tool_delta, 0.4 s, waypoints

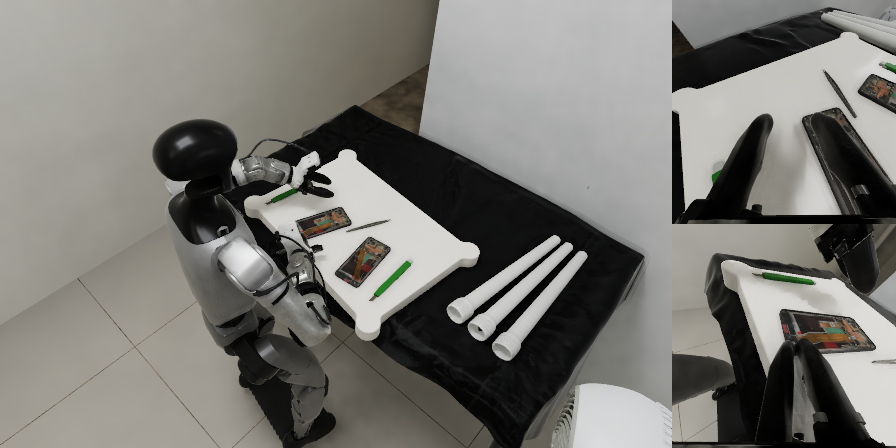R -97 959 842, -8 38 92, 93 -31 20, 0. L -19 911 989, 87 48 11, 13 0 -99, 38. Camera 1015, 0 73 68, 100 0 0

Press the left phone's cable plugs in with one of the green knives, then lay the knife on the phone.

R496501499500497500500 L449421449550493469499
